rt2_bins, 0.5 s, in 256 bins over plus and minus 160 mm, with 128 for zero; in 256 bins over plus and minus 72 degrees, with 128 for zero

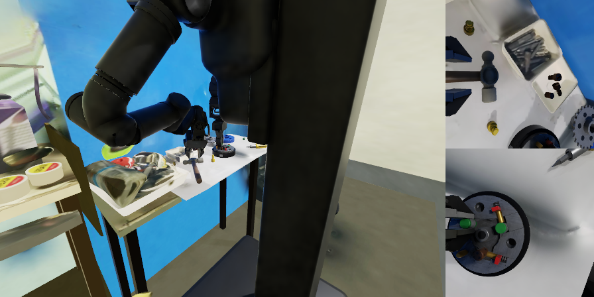R 275 -211 48, -1 0 -100, -38 93 0, 14. L 220 15 69, 44 -24 -86, -57 -82 -6, 35. Camera -402 537 393, 62 -70 -35, -75 -66 0

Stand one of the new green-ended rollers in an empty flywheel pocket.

0 129 127 128 128 128 113 186 128 128 128 128 128 128 170
